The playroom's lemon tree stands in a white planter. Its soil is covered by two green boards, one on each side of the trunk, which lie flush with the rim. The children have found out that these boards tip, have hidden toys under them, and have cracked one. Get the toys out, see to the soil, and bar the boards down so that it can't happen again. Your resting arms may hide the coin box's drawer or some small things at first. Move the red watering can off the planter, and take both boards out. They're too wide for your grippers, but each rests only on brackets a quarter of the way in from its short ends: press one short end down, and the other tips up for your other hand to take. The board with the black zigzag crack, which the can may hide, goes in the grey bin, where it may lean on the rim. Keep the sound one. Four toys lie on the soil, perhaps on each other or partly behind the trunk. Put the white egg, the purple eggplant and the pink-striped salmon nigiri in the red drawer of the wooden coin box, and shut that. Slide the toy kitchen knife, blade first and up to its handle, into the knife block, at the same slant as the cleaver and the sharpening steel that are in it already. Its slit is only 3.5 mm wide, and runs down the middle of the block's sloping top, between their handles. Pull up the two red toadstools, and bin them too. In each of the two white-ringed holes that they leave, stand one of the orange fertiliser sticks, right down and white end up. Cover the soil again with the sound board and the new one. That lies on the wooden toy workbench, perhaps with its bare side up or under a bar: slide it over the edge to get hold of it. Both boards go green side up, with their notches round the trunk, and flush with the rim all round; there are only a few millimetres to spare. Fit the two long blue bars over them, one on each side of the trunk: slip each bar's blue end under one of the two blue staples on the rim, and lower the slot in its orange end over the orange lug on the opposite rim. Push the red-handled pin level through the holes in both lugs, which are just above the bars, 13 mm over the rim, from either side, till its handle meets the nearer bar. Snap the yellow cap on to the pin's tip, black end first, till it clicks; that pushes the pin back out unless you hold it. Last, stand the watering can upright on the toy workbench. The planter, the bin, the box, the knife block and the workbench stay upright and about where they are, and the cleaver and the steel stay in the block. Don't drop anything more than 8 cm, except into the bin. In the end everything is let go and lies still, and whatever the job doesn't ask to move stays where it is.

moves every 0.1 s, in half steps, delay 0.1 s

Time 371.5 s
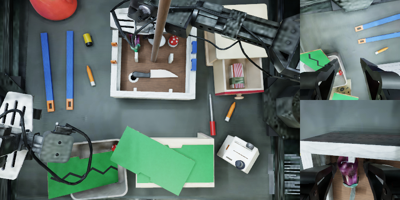C588 R489661301482598502402482504041 L437625237501600499516501599042

R506474505498502499467
R506446505500502500468
R506418508502502501469
R504400511502502504469
R523400522
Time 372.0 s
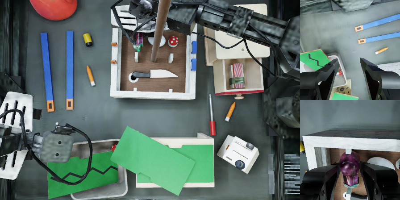C588 R491653300485599500401485504032 L437625237501600499516501599042

R544408532
R560430541503500503490
R571456540
R577472537
R551486523
